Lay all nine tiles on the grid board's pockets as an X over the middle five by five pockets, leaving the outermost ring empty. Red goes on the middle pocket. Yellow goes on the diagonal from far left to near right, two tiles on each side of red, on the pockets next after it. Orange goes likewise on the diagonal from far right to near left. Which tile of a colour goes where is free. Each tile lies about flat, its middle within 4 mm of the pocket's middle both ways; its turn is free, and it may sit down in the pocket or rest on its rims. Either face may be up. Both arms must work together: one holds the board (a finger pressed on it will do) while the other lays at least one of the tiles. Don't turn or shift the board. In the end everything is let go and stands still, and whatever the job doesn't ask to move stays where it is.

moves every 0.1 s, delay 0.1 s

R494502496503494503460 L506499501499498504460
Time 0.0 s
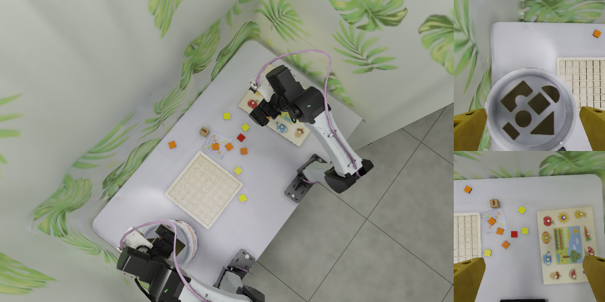C580 R529760337463588530563500578095 L445762228465589529560497580094

R489505492505489506460 L511499503497495509460
R484521486506480505473 L524498513499495509460
R479531481507472505493 L531494522502494509460
R475548478506466502500 L527501534503494505460
R472558477506463500500 L522512542501494502479
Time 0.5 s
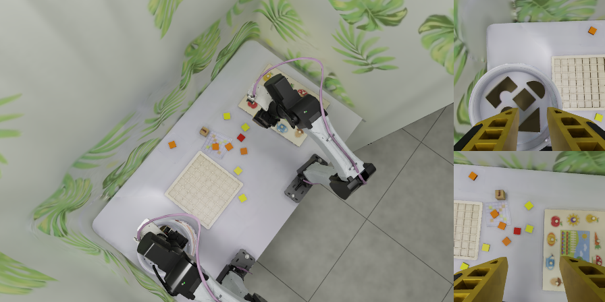C580 R528772332459588523549500587050 L454763235460587529562502578019

R471568477504464499500 L521521547503493502500
R470573477503465498500 L523523548505492503500
R471570477504469500500 L529528540510490505500
R471568477504471502500 L531530534514488506500
R474564480505477504500 L531546523513484505500
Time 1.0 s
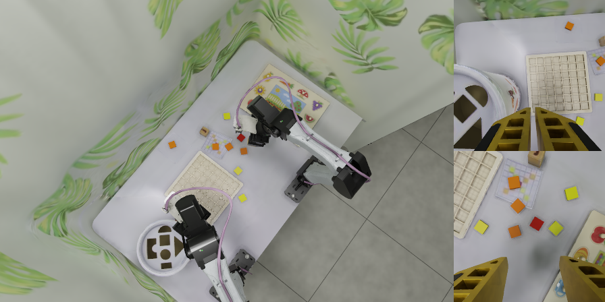C580 R521808319464593501506501600050 L472777254461587531565502576004

R474560483506481505500 L529554518513481505500
R478549489505487505500 L523565509510478504500
R481539494504492505500 L519572503509476504500
R487526500504496504500 L512569495510475504500
R492521500502497503500 L508567490511476504500
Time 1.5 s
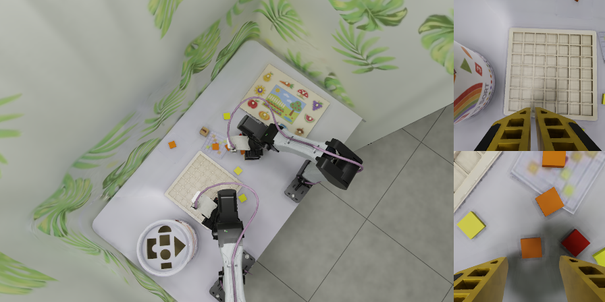C580 R518829312466594496490500599050 L485805255455585527553502584004

R496515499501498501500 L502553485510479504500
R499513498 L498542484508483504500
R500509498500499500500 L496527487506487504500
R501508497 L495520488503491505500
R501505497500499499500 L495512491502494504500
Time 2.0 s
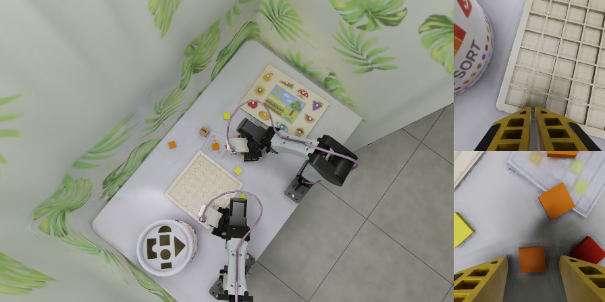C580 R518835311465594496489500599050 L488827247450584520537500593004

R501504497 L495508492500496504500
R500502499 L496505494499498503500
R500501501500500499500 L498505494497499502500
L498503494497500502500
L498502494497500502500
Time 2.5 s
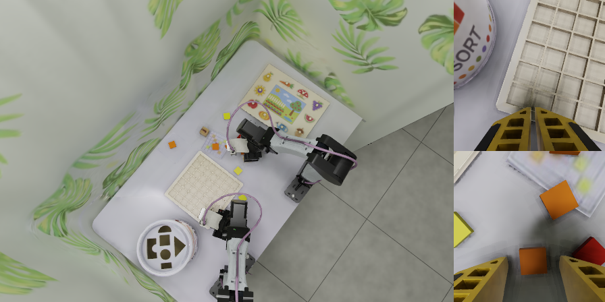C580 R518836311466594496489500599050 L488831245449584520534499594004

L498501494497500502500
L498501494497500502500
L498501494497500502500
L498501494497500502500
L498501495497500502500
R499498501 L498500496
R499498500 L498500496
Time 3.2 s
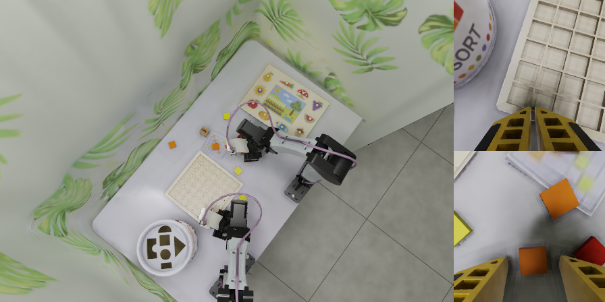C580 R518836311466594496489500599050 L488831245449584519534500594004

L498499497
L498499498
hold
hold
hold
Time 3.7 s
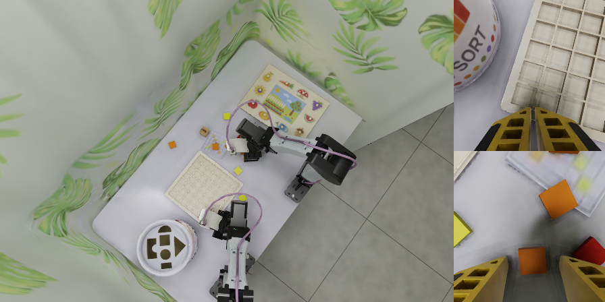C580 R518836311466594496489500599050 L488831244448583518534501594004

hold
hold
R498499500499500500471 L502504502502499499500
R498498500498499501471 L505509503504499498500
R501500498498499499484 L505511502504499499500
R506503495496500498500 L504510502503499499500
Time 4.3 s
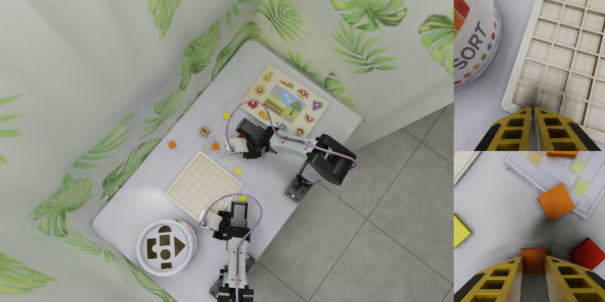C580 R517835312466594496489500599021 L488833243448583518534501594004

R503489493497500498500 L502507504503499499500
R499474494499501500500 L501505504
R483470494501501501500 L501505502
R471474493503502500500 L501504501501499499500
R454486483501503499500 L502504501
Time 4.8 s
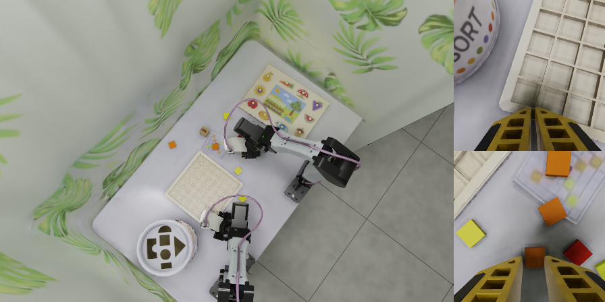C580 R514828310465594497487499599021 L488835243447583518533500594004

R442494476500504499500 L502504500
R433498471499505500500 L502504500
R428498471499506502500 L503504500
R435501477499507503500 L503504500
R443505482500507503500 L503504500
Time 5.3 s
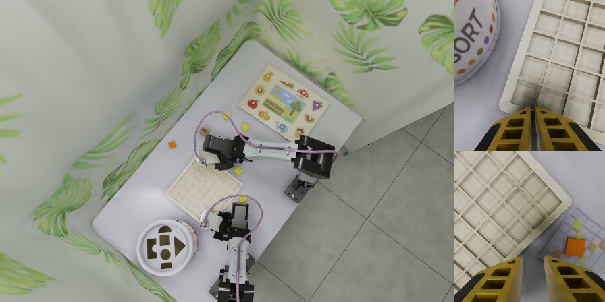C580 R485824297465594496484498599021 L488835243447582518533500594004

R461513490500506502500 L503504500
R473518494500505502500 L503504500
R488521498500504500500 L503504500
R496521500500503499500 L503504500
R499517499499501499500 L502503501
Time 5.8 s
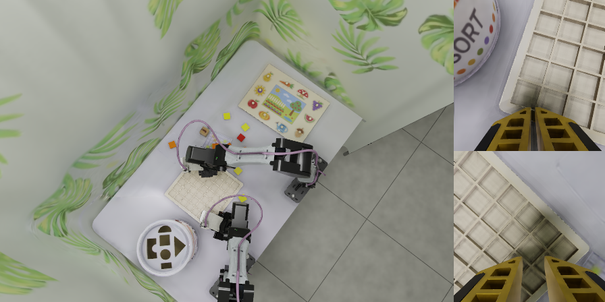C580 R476829294465594497488499599021 L488835243447582518533500595004

R502515498498500499500 L502502502499501498500
R503513498 L502502502
R503512499 L502502502
R504512499 L503502502
R504512499 L503502502
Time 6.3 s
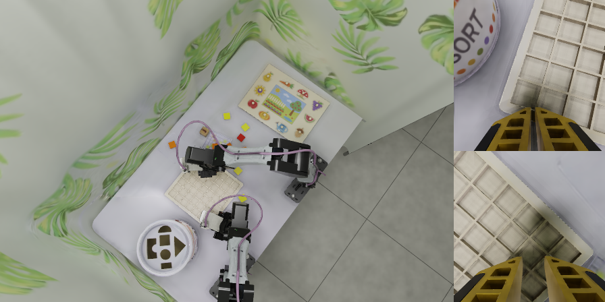C580 R476831294465594497488499599021 L488835243447582518533500595004

R504511499 L503502502
R504511499 L502502502
R503509499 L502502502
R501505499 L503502502
L503502502
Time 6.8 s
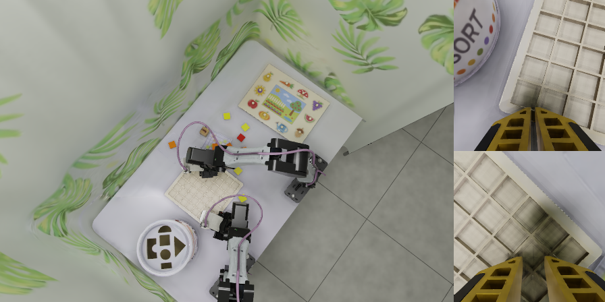C580 R477834293467594496488500599021 L488835243446582518533500594004

L503502502
L503502502
L503502502
L503502502
R504484501499499501527 L503502502
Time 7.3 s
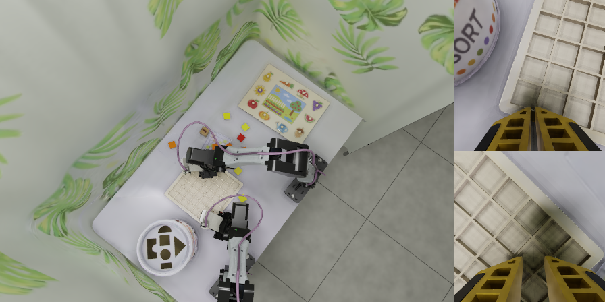C580 R477833293466594496488500599021 L488835243446582518533500594004

R507469502499499501527 L503502502
R521461507499498503515 L503502502
R533456512499497506500 L503502502
R553467521500496505500 L503502502
R568484527501495502500 L503502502
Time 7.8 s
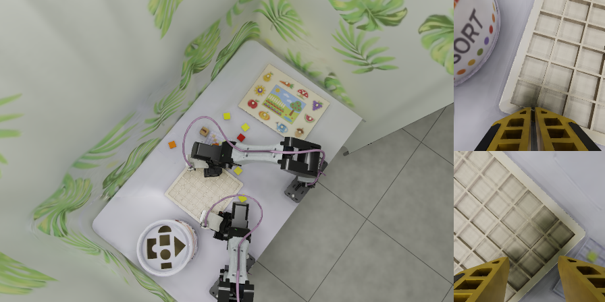C580 R485823297462592494488501599047 L488835243446582518533500594004

R572498530502494500500 L503502502
R570503529502494501500 L503502502
R553507525503493503500 L503502502
R540510522504492504500 L503502502
R523519512503492502500 L503502502
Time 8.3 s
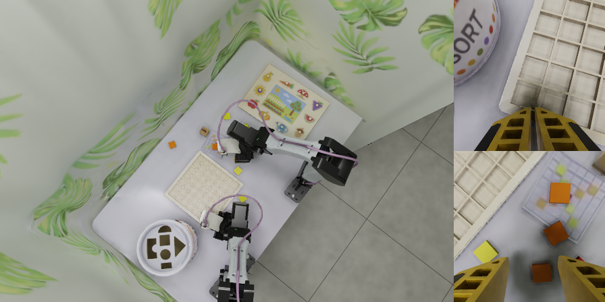C580 R513827310463593495489501599047 L488835243446582518533500594004

R514525506501492500500 L503502502
R505521502501494500500 L503502502
R502516500500495500500 L503502502
R500508502501498500500 L503502502
R500504503502499500500 L503502502
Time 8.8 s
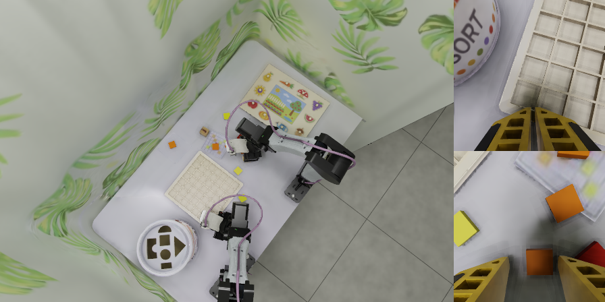C580 R517836310466594493484502599047 L488835243446582518533500594004

R501502502 L503502502
R502501502 L503502502
R502500502 L503502502
R501499502 L503502502
R502499502 L503502502
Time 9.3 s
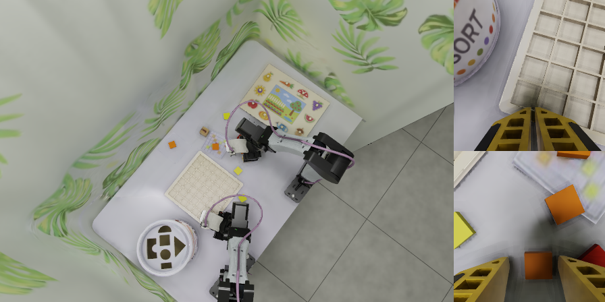C580 R517836311466594493484502599047 L488835243446582518533500594004

R502499502 L503502502
R502500502 L503502502
R502500502 L503502502
R501499501 L503502502
L503502502
L503502502
L503502502
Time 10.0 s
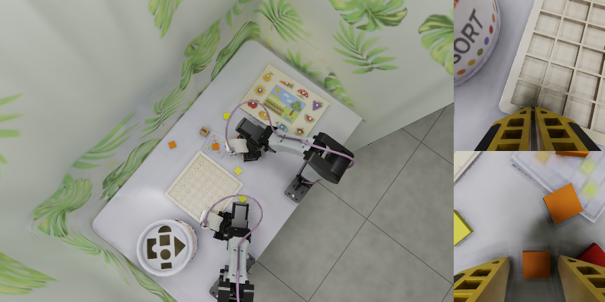C580 R517836311466594494484501599047 L488835243446582518533500594004

L503502502
L503502502
L503502502
L503502502
L503502502
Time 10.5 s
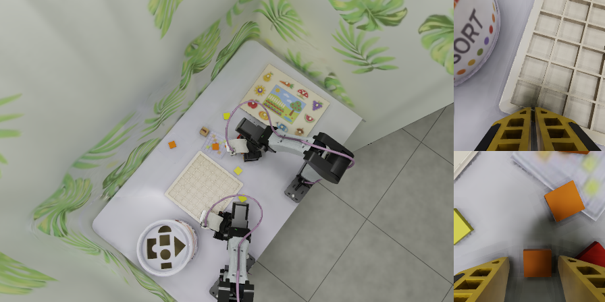C580 R518837311467594494484501599047 L488835243446582518533500594004

L503502502
R499499501500500500473 L503502502
R499499501500500500473 L503502502
R502500499499500499485 L503502502
R505502497498500497500 L503502502
R502486497500501498500 L503502502
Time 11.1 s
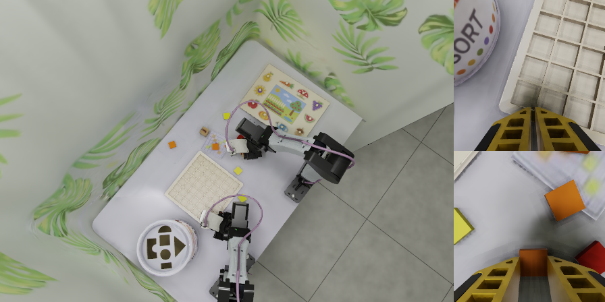C580 R518836311467594494484501599025 L488835243446582518533500594004

R498470498501501499500 L503502502
R482466497502502500506 L503502502
R468472494503503500500 L503502502
R450485482501504499500 L503502502
R438494475499506499500 L503502502
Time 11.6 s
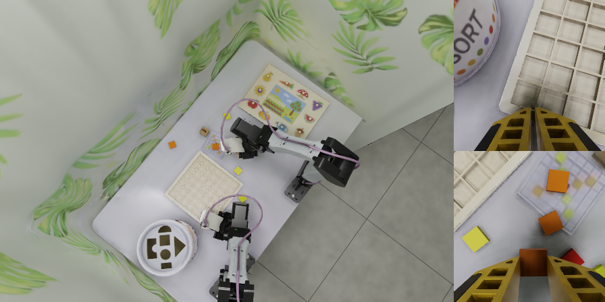C580 R511826310465594497483497598025 L488835243446582518533500594004

R428498471499507500500 L503502502
R423498472499509502500 L503502502
R430502477499509503500 L503502502
R437507481499508504500 L503502502
R457515489499507503500 L503502502
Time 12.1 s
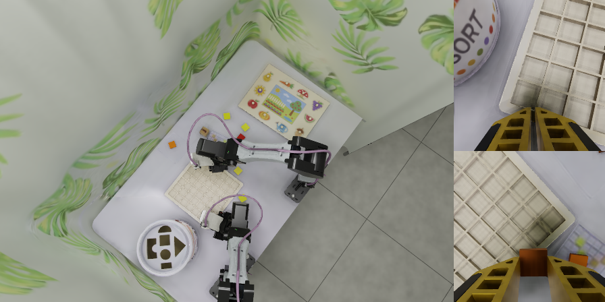C580 R481824296465593496484498599025 L488835243446582518533500594004

R470521493500506502500 L503502502
R485523497500505500500 L503502502
R492523498500503499500 L503502502
R495518498499501500500 L503502502
R498516497498500499500 L503502502
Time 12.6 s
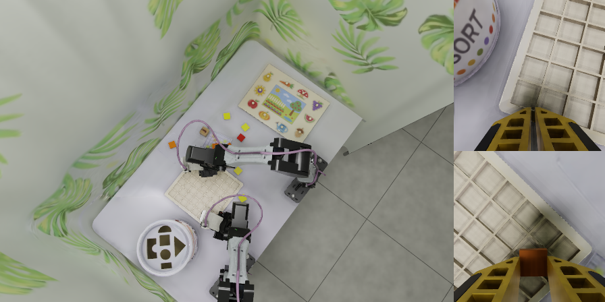C580 R476831294466594497488499599025 L488835243446582518533500594004

R499514497 L503502502
R500514497 L503502502
R500512497 L503502502
R500511497 L503502502
R500511497 L503502502
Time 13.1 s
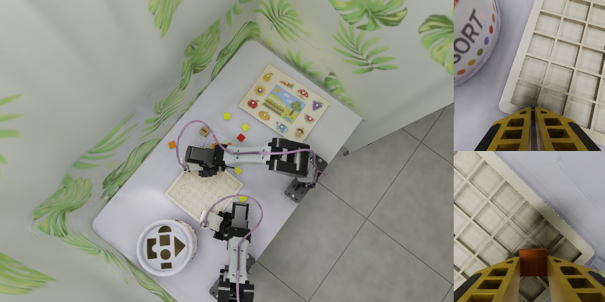C580 R476832294466594497488499599025 L488835243446582518533500594004

R500511498 L503502502
R500510498 L503502502
R500506497 L503502502
R499502498 L503502502
R499500498 L503502502
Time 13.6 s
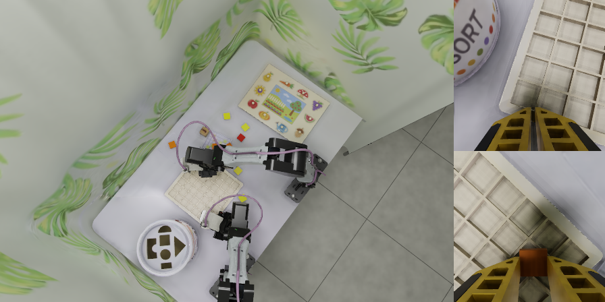C580 R476834294467594496488500599025 L488835243446582518533500594004

L503502502
L503502502
L503502502
L503502502
L503502502
L503502502
R503485504501502501515 L503502502
R504469507501505502515 L503502502
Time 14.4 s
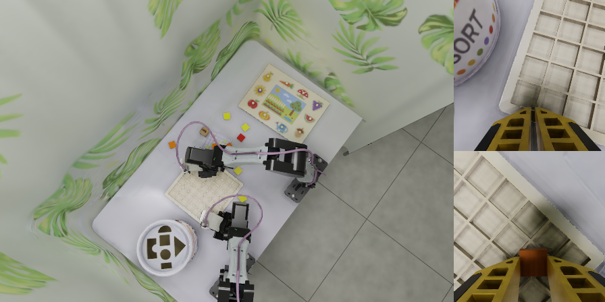C580 R476834294467594496488500599027 L488835243446582518533500594004

R515462518502513503510 L503502502
R523456528504521505500 L503502502
R538464541504532505500 L503502502
R551478552503541503500 L503502502
R560490559501545501500 L503502502
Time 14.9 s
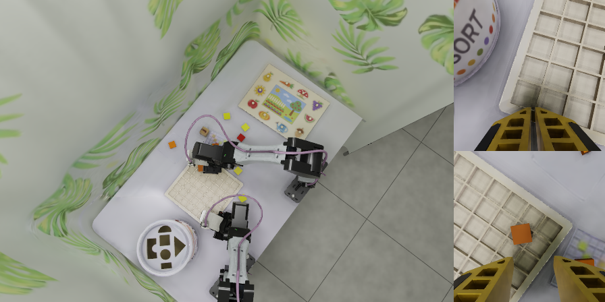C580 R484824299463593503508500600039 L488835243446582518533500594004

R562494562501546502500 L503502502
R555496559502541504500 L503502502
R548498554504535505500 L503502502
R535509543504523503500 L503502502
R527519534503514501500 L503502502
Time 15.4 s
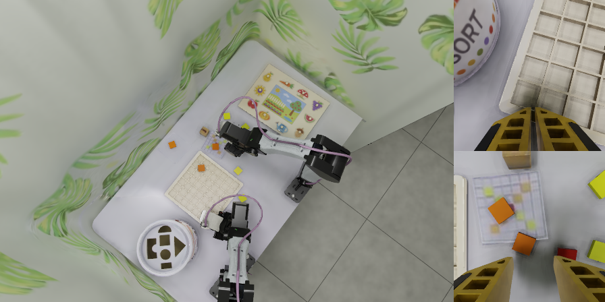C580 R508827319470594518556502583039 L488835243446582518533500594004

R516520523502507500500 L503502502
R508518515502503500500 L503502502
R501512509 L503502502
R500507507503499501500 L503502502
R499504506 L503502502
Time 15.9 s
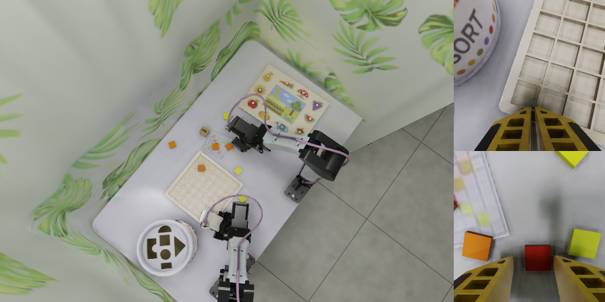C580 R515835324474594520564501577039 L488835243446582518533500594004

R498502505501500501500 L503502502
R499500504 L503502502
R499498504 L503502502
R500498504 L503502502
R500498505 L503502502
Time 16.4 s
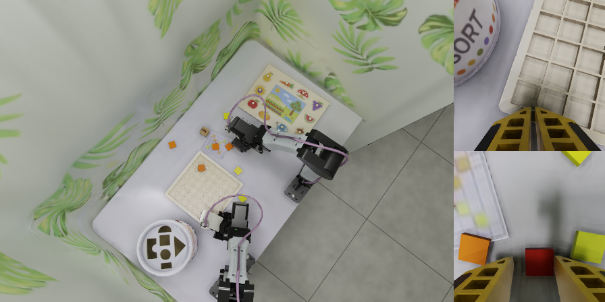C580 R514837324474594520563501577039 L488835243446582518533500594004

R500498505 L503502502
R500498505 L503502502
R500498504 L503502502
R500498504 L503502502
R500498503 L503502502
R499498502 L503502502
R499498502 L503502502
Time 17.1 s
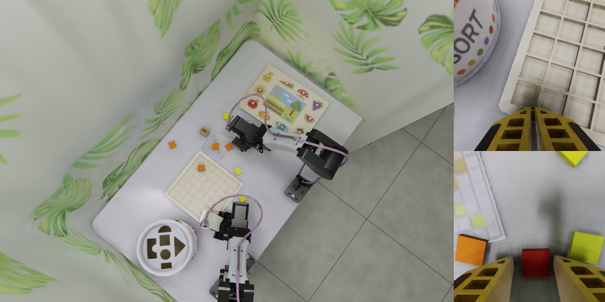C580 R515837325474594520564501577039 L488835243446582518533500594004

R499498501 L503502502
R498498501 L503502502
R498498501 L503502502
R498499501 L503502502
R498498501 L503502502
R498498501 L503502502
R499499501 L503502502
R499499500 L503502502
L503502502
L503502502
R499499500501500500481 L503502502
R499499500501500500481 L503502502
R502501499500501498489 L503502502
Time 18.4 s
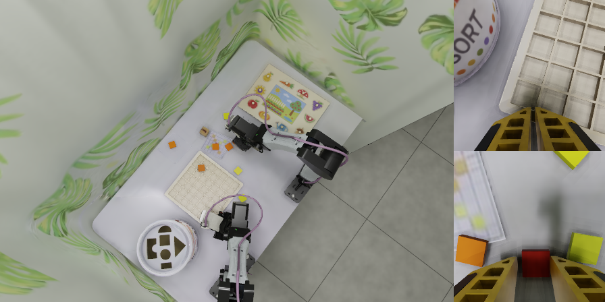C580 R515837325473594520564501577028 L488835243446582518533500594004

R506502498499501497500 L503502502
R504487496500499498500 L503502502
R503473494500498499500 L503502502
R492463484500491501506 L503502502
R483461474500485503500 L503502502
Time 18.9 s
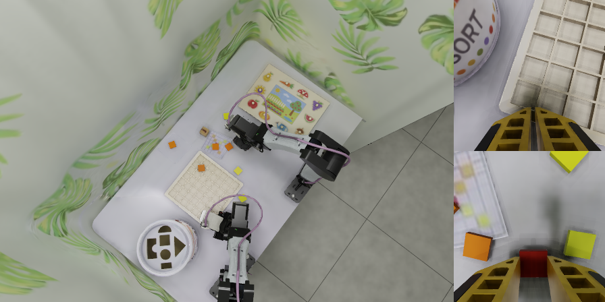C580 R513830325471593521562501578025 L488835243446582518533500594004

R475479455498476499500 L503502502
R473496443496470495500 L503502502
R467503432497466494500 L503502502
R463504429498465495500 L503502502
R460504427499466497500 L503502502
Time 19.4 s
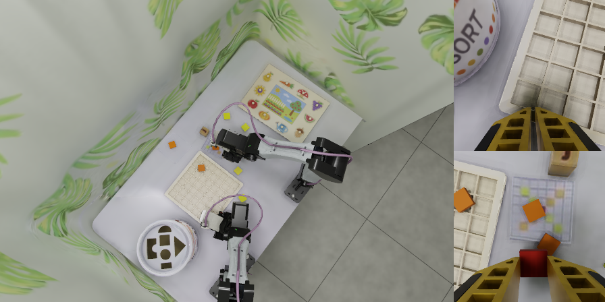C580 R500823307465593511533501594025 L488835243446582518533500594004

R459503429499468498500 L503502502
R461505434499473499500 L503502502
R463507440499477499500 L503502502
R470510452499484500500 L503502502
R474513461499489501500 L503502502
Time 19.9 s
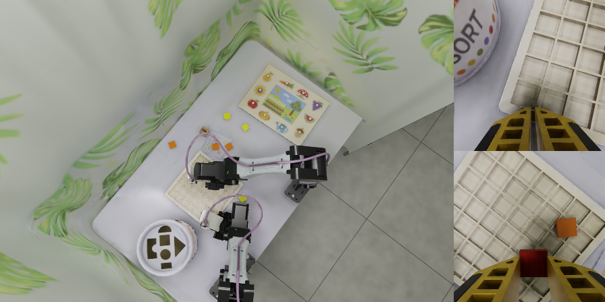C580 R482824280463593497495501600025 L488835243446582518533500594004

R484518475500494500500 L503502502
R490520483500497499500 L503502502
R498521491 L503502502
R502519496500500498500 L503502502
R505517500500501497500 L503502502
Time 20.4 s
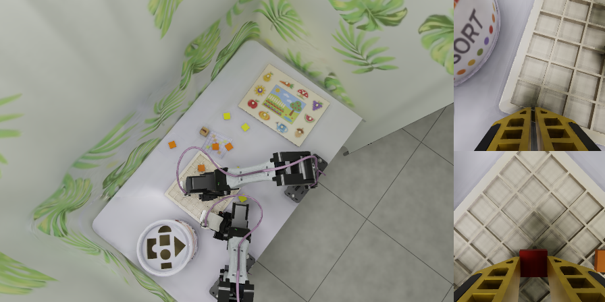C580 R476830272463593494486501599025 L488835243446582518533500594004

R509519503501501495500 L503502502
R511518503501501495500 L503502502
R510515503501501495500 L503502502
R510513502501501496500 L503502502
R509512502501501496500 L503502502
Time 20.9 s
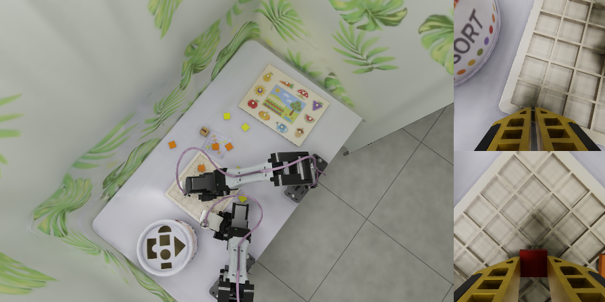C580 R476831272464593494486501599025 L488835243446582518533500594004

R509512502501501496500 L503502502
R509512502501501496500 L503502502
R508511502501501496500 L503502502
R506508501 L503502502
R503503501 L503502502
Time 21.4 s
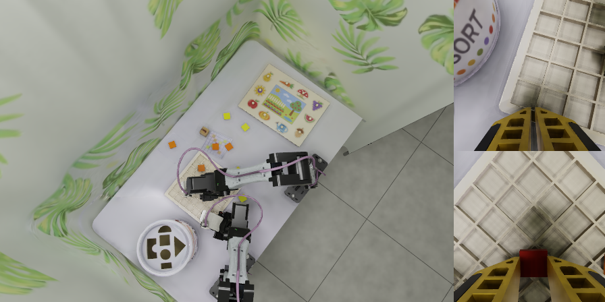C580 R478834272466594494487501599025 L488835243446582518533500594004

L503502502
L503502502
L503502502
R502485505502505500524 L503502502
R504470511503509501524 L503502502
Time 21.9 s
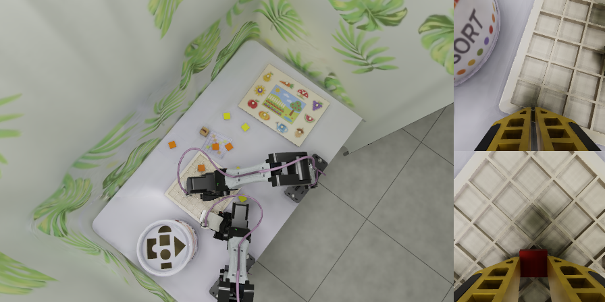C580 R478834273467594495488501599029 L488835243446582518533500594004

R505461523503525503514 L503502502
R502453533502539506500 L503502502
R504467539502550505500 L503502502
R509486545502557501500 L503502502
R515496547501560499500 L503502502
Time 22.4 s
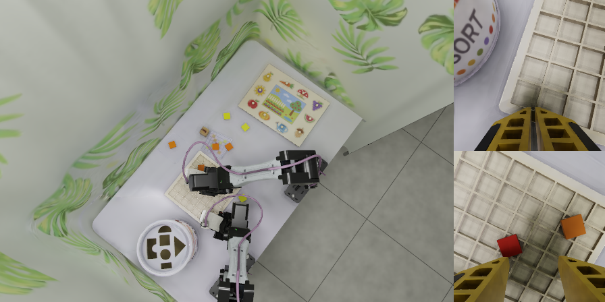C580 R481826281468594510524497597047 L488835243446582518533500594004

R516495548501562500500 L503502502
R514494550501562501500 L503502502
R514493551502562502500 L503502502
R512495555502561504500 L503502502
R511497557502560505500 L503502502
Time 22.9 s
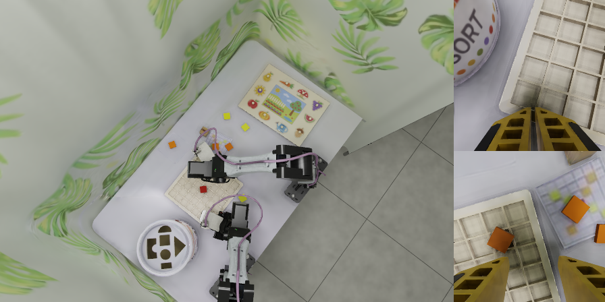C580 R486827299485595529584496555047 L488835243446582518533500594004

R507503552502549507500 L503502502
R502508546503539507500 L503502502
R504514529503524504500 L503502502
R503518518502514502500 L503502502
R502514509502507501500 L503502502
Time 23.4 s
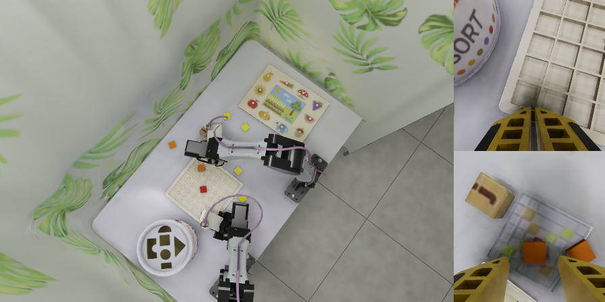C580 R489832316498594534600501503047 L488835243446582518533500594004

R504513506502503499500 L503502502
R503509502501501499500 L503502502
R501507499499499498500 L503502502
R500504499 L503502502
R500502499 L503502502
